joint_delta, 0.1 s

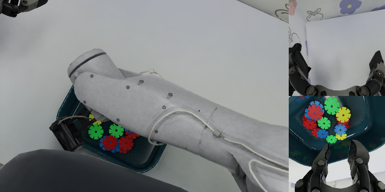R joints -9 -97 -16 -73 -40 -56 59, 305 117 88, -2 2 -100, 55 84 1, 38. L joints 82 -84 -117 -118 62 -34 -70, 460 349 243, 79 -20 -58, -26 -96 -3, 121. Camera 193 -10 1037, 17 7 -98, 37 -93 0

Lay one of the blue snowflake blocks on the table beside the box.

R541451397546387488314499
